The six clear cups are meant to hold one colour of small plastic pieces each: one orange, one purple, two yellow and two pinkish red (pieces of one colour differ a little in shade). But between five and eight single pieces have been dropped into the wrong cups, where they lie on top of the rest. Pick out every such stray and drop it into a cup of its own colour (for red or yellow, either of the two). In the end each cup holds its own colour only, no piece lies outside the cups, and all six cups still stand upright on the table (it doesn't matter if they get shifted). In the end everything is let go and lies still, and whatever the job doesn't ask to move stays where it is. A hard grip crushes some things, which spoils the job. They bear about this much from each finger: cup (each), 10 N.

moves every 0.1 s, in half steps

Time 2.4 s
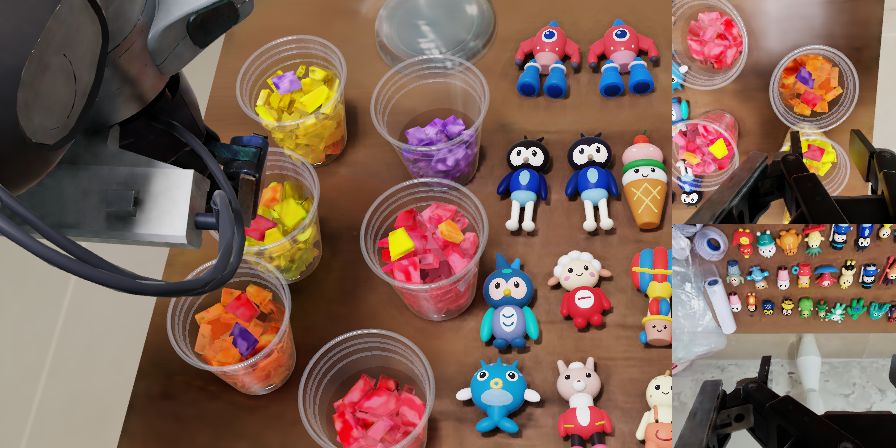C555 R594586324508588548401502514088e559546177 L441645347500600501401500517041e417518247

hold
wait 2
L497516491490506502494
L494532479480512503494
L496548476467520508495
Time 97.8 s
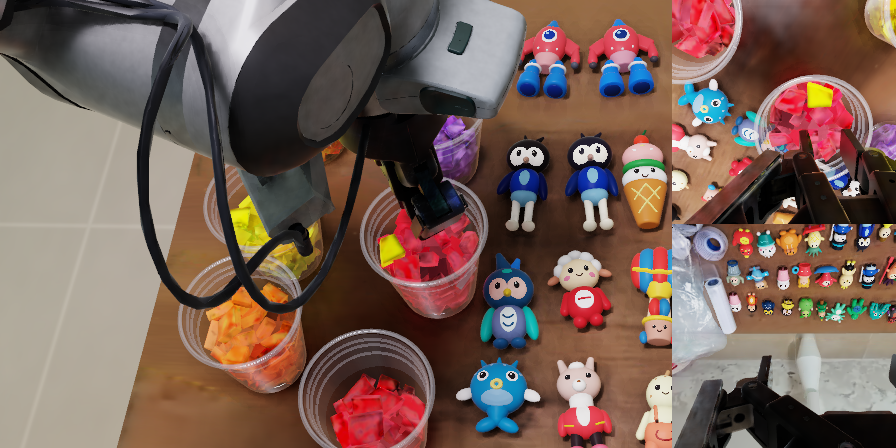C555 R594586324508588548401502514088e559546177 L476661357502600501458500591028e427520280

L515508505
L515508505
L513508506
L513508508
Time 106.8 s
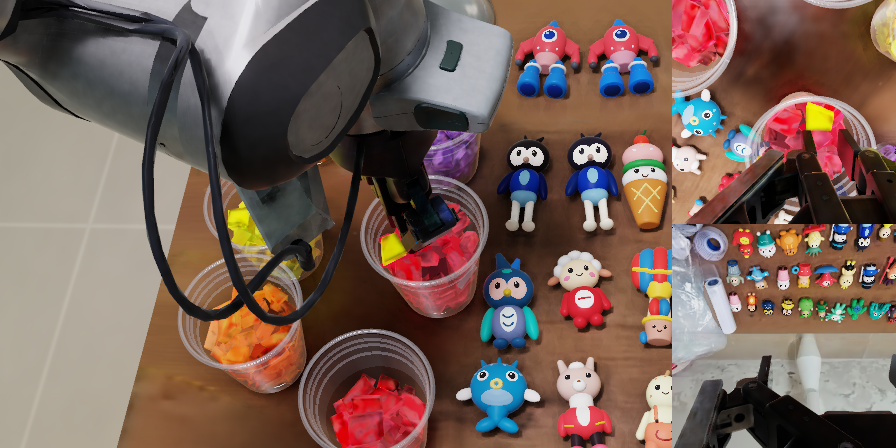C555 R594586324508588548401502514088e559546177 L473666357500600499454501589024e427522284

L500500500
L501500497
L502500495
L504500492
L505500490
L507500489
L507498489
L507498491
L505498492
L505498492
L505498492
L506498494
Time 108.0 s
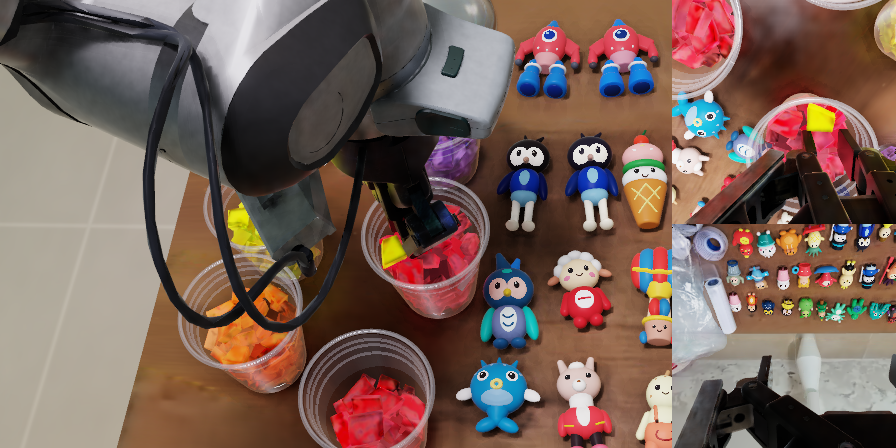C555 R594586324508588548401502514088e559546177 L473667356500600499454501589024e427522284

L504498494
L505498496
L503500497
hold
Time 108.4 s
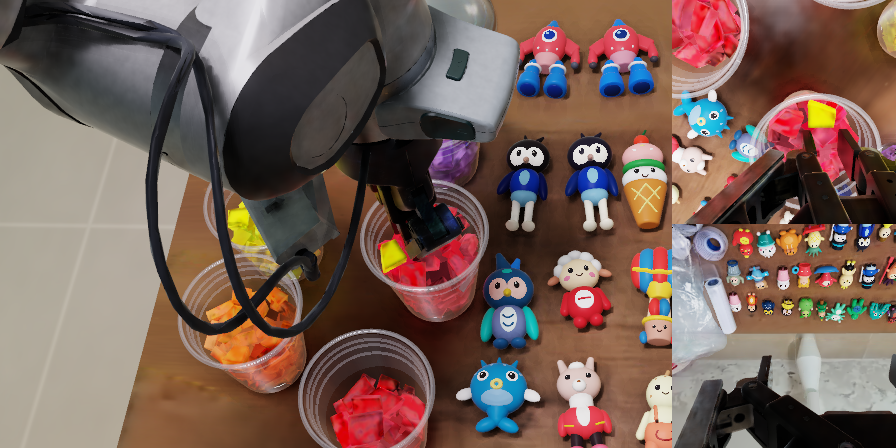C555 R594586324508588548401502514088e559546177 L473666355500600500454500589024e427521283

hold
hold
hold
L500500500
L501502497
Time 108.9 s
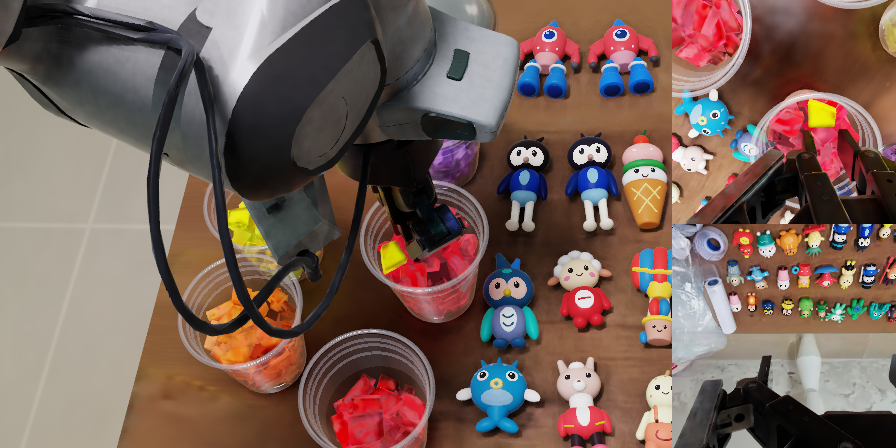C555 R594586324508588548401502514088e559546177 L474666355500600500453501588024e427521283

L503502497
L505500496500496500500
L505500496500492500500
L505500496500490500500
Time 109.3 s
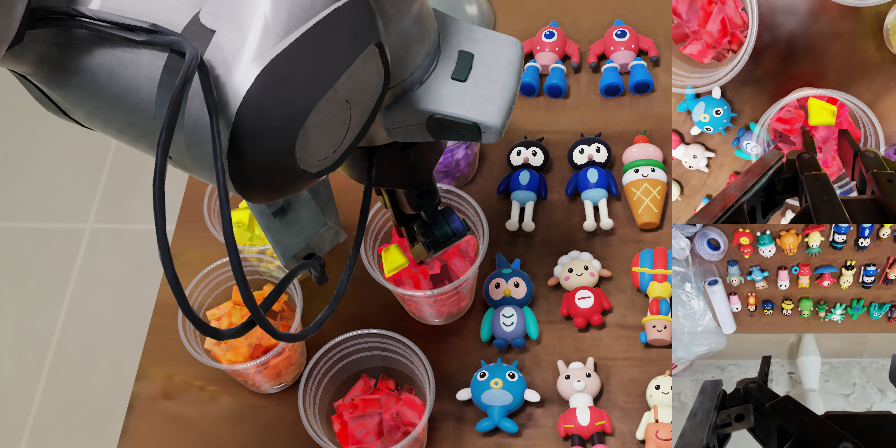C555 R594586324508588548401502514088e559546177 L474666354500600499452501588024e428521283

L507500495500488500500
L507500495500486500500
L507500495500486500500
L506500494500486500500
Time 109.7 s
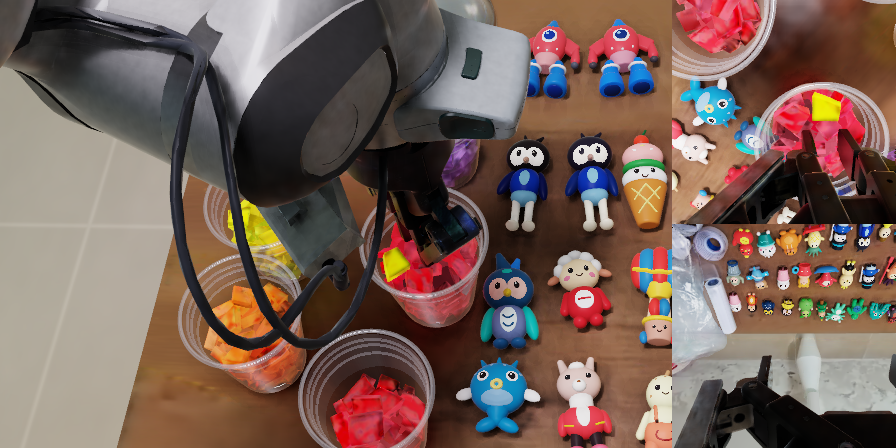C555 R594586324508588548401502514088e559546177 L475666354500600499446501584024e428521283

L504500494500486500500
L504500492500486500500
L504500492500488500500
L504500492501490502500
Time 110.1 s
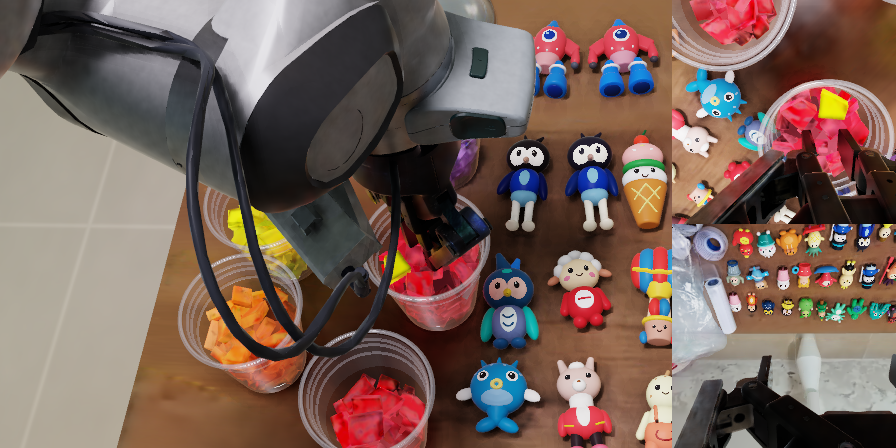C555 R594586324508588548401502514088e559546177 L476667353501600499440501580024e428521283

L502498495
hold
hold
hold
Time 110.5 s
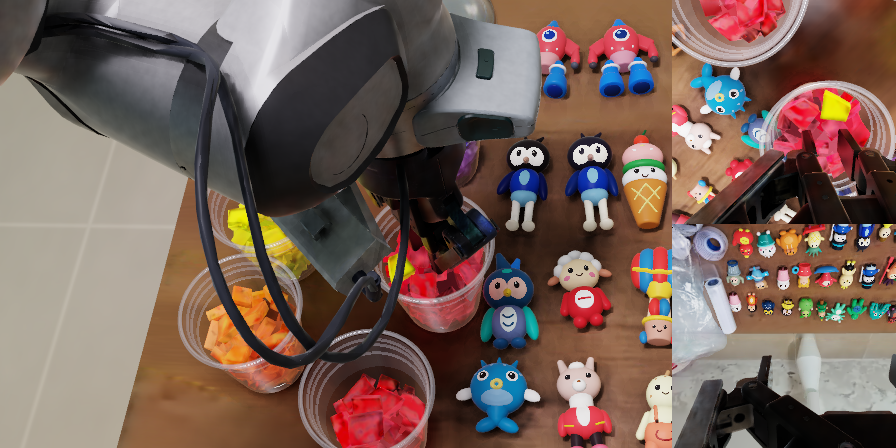C555 R594586324508588548401502514088e559546177 L477666352500600499439501579024e428521282

L496500501
L496500501
hold
hold
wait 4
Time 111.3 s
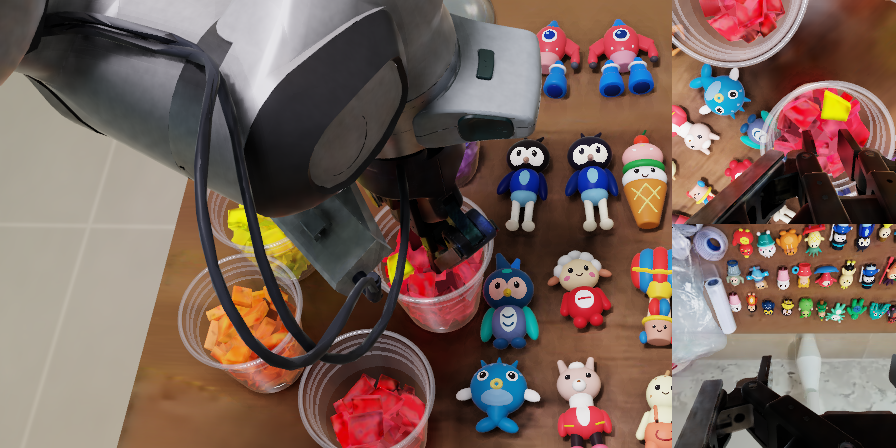C555 R594586324508588548401502514088e559546177 L477666352500600500439500579024e428521282

L497500499
hold
L495500498
L494500496
L492500496
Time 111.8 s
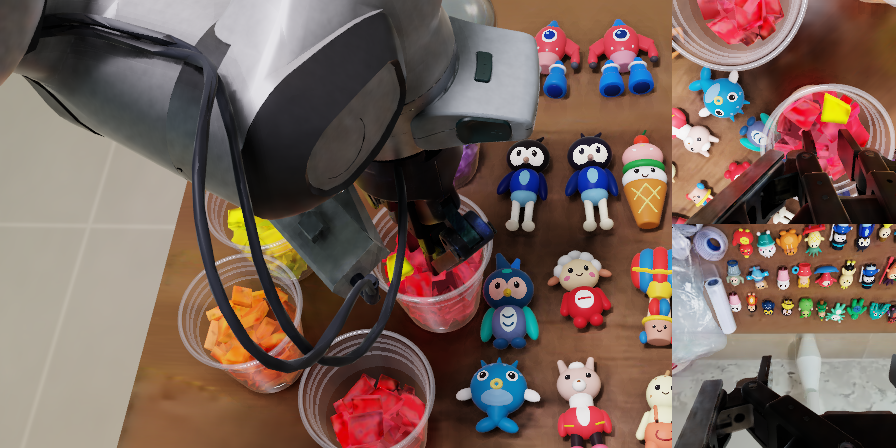C555 R594586324508588548401502514088e559546177 L476667352500600500439500579024e428521282

L495498498
L496498499
hold
L500492500
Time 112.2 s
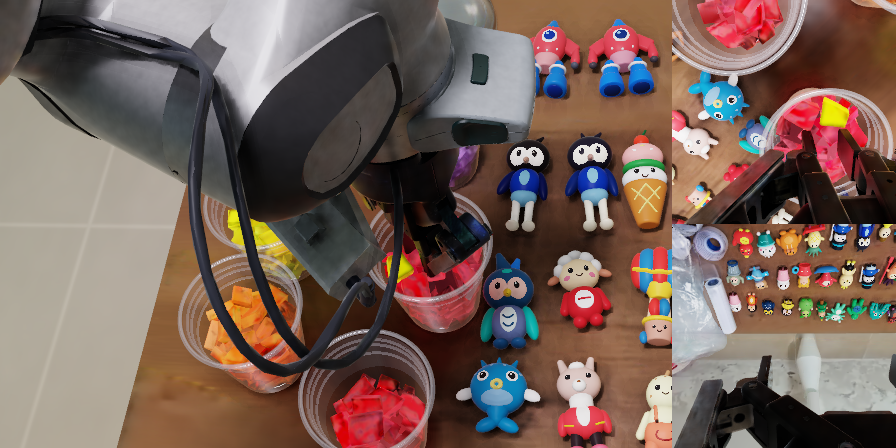C555 R594586324508588548401502514088e559546177 L475666351499600500438500579024e428521281

L500486500
L500474500496488501476
L500464500492472507476
L504468499483452512477
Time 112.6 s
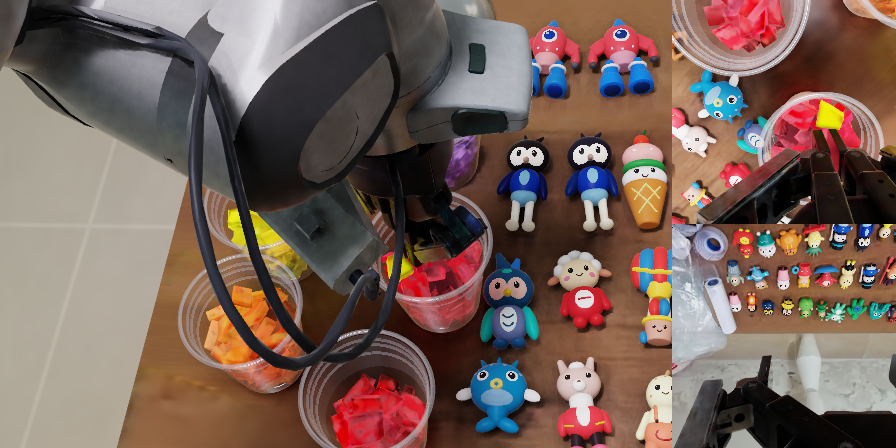C555 R594586324508588548401502514088e559546177 L474665351498600499435499576007e428520279

L509474501478436514492
L513486502471422515500
L515498501465412515500
L518510496457404511500
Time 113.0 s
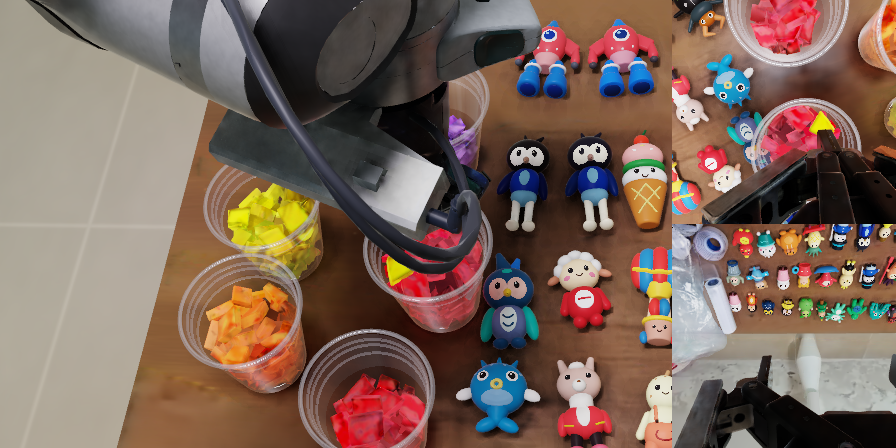C555 R594586324508588548401502514088e559546177 L471659349489598485409496542000e428521280

L523518492453398504500
L526524489449398495500
L523524487450398490500
L519520489452406485500
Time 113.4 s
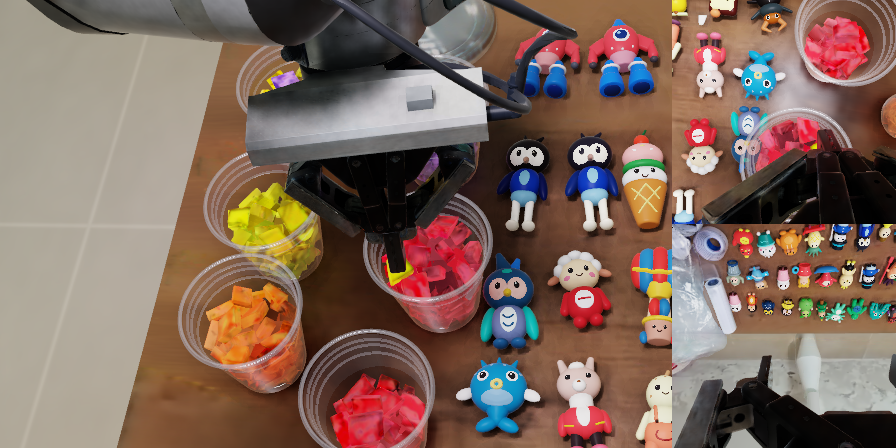C555 R594586324508588548401502514088e559546177 L471660346501593463400498491000e427523288

L518514491456412484500
L520510497463426481500
L522508501470436481500
L524506502479458484500
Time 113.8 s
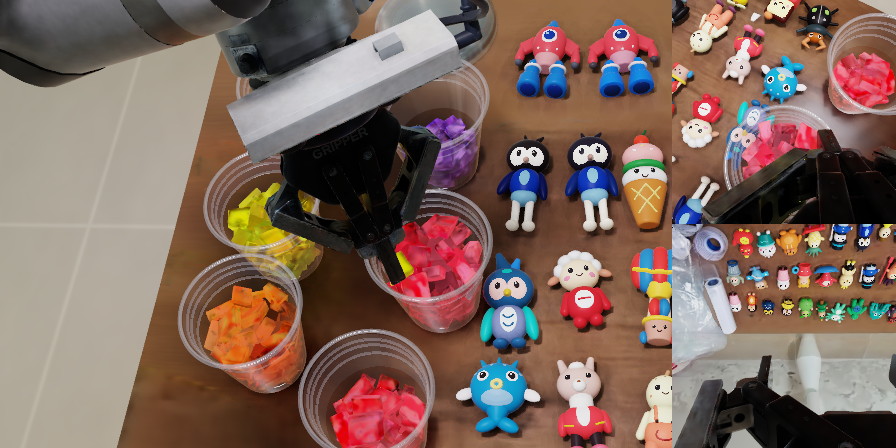C555 R594586324508588548401502514088e559546177 L471661345520586453409498459000e424524292

L522506503485476488500
L524506502490488491500
L524506502492492490500
L524506502494494489500
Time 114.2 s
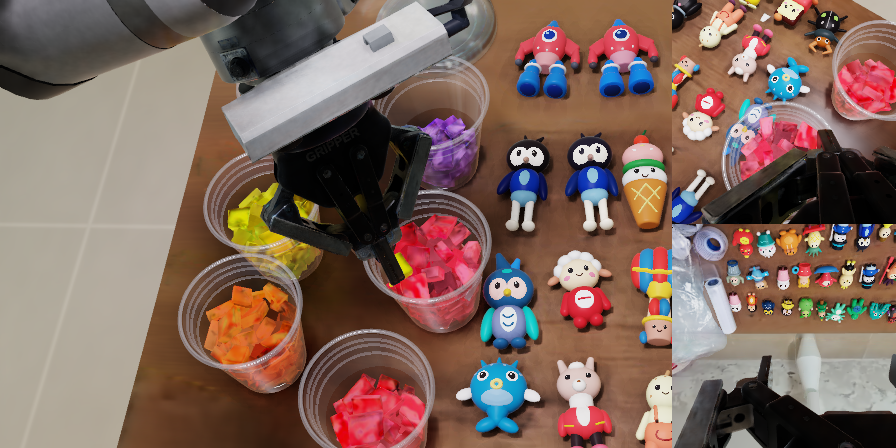C555 R594586324508588548401502514088e559546177 L471661344525584452413498451000e424525293

L524506502494494489500
L518506504495496491500
L515506505497500492500
L509502507
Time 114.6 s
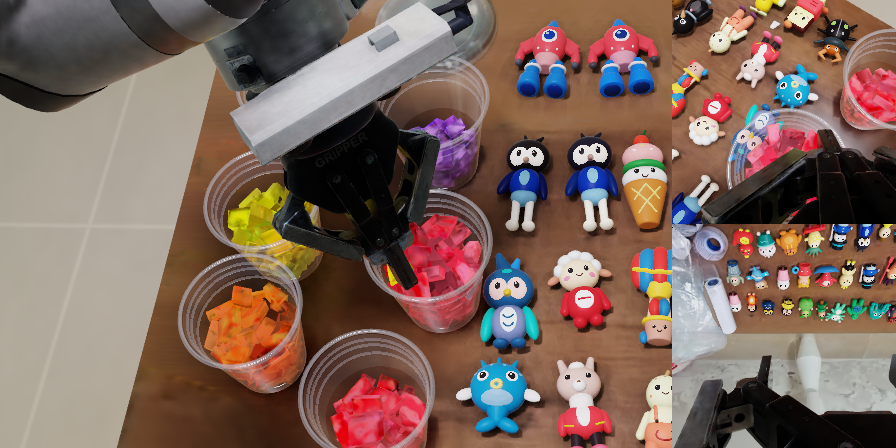C555 R594586324508588548401502514088e559546177 L473662344529582451414499449000e424525294

L505500509
L503498508
L501496504
hold
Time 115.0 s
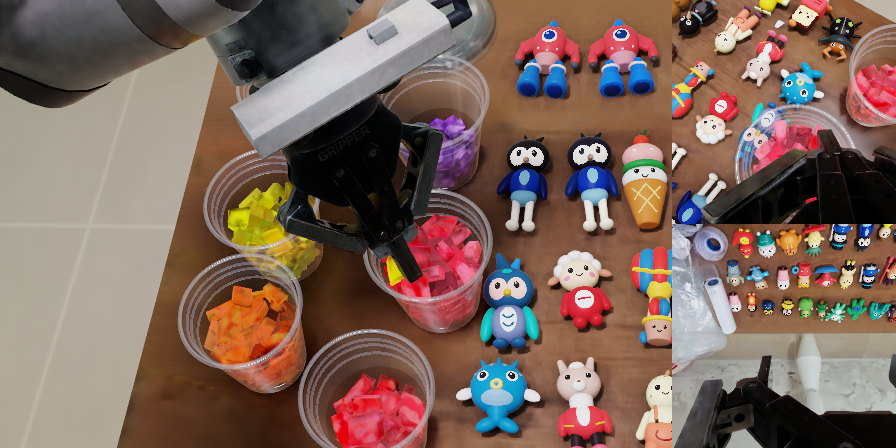C555 R594586324508588548401502514088e559546177 L474662345530582451414501449000e423526296

hold
L499498496
L497498497
L497500497
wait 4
L497504497
L494508496
L494512496
L495514498
L496516499
L496516501
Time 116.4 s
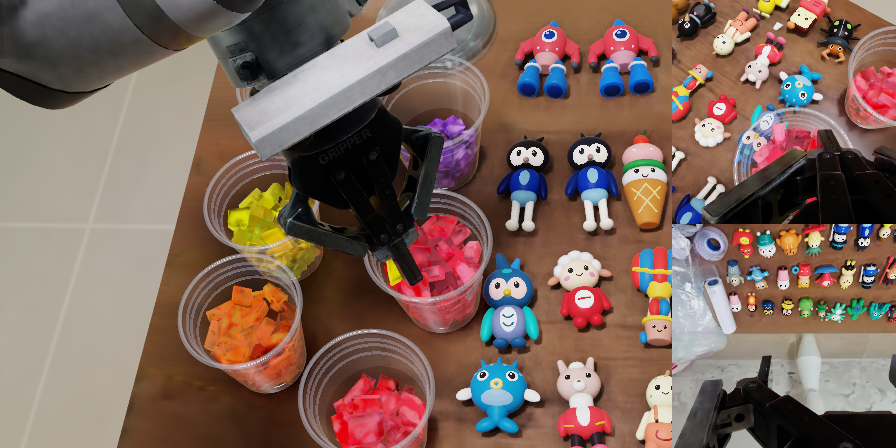C555 R594586324508588548401502514088e559546177 L474662344529582450414501450000e423526296

L495516504
L493516505
L492516507501506502500
L489516510501514502500
L488514513501526502500
L486512516501538504500
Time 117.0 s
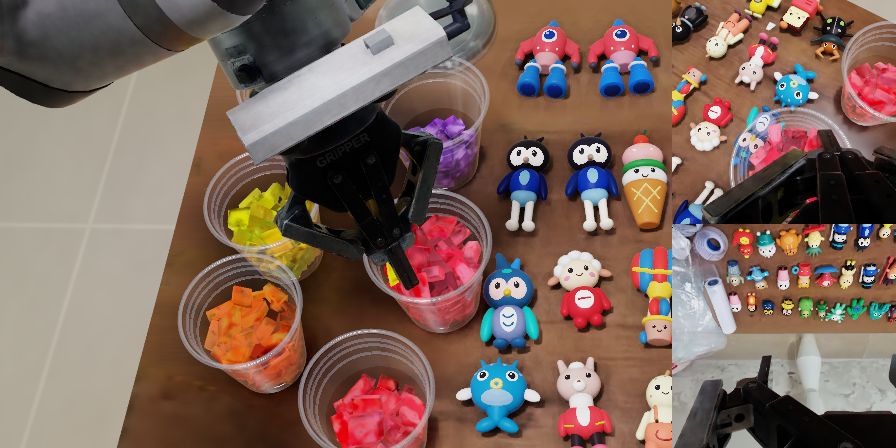C555 R594586324508588548401502514088e559546177 L472663344527582449411502455000e423527297

L488512519501546504500
L492512520499548504500
L496512518499550504500
L499512520499552504500
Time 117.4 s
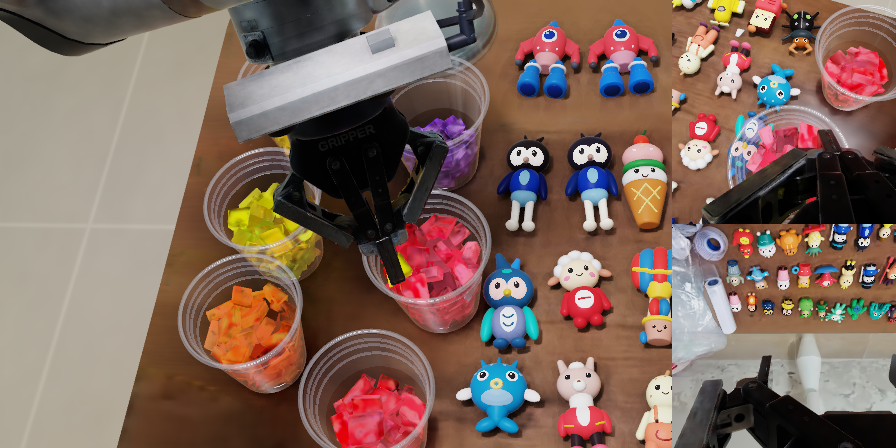C555 R594586324508588548401502514088e559546177 L470663345515582444403502476000e424528300

L497512520499550504500
L497512520501550504500
L497512520501544504500
L497512520501538504500
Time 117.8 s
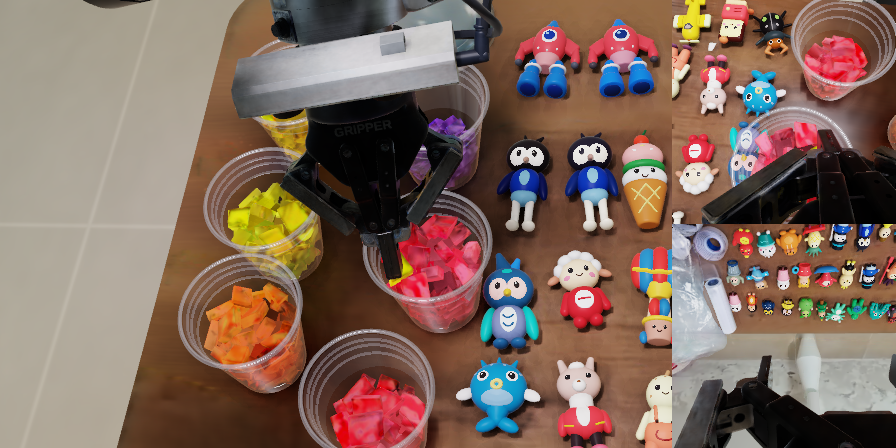C555 R594586324508588548401502514088e559546177 L470663347503582443400502498000e426531303

L498510518499528504500
L497510516499522504500
L498502513502514506500
L498496511502510506500
